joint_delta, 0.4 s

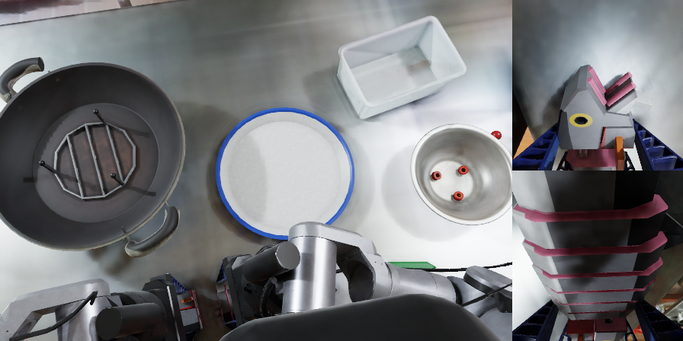R joints -26 -23 52 -123 -38 85 67, 177 65 17, -3 41 -91, -100 -7 0, 72. L joints -41 73 -74 -141 47 58 -91, 172 134 17, 2 -25 -97, 99 11 0, 68. Camera 155 11 838, 30 -5 -95, -17 -99 0

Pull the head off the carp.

R500501500501501501500518 L499500502501503499502521
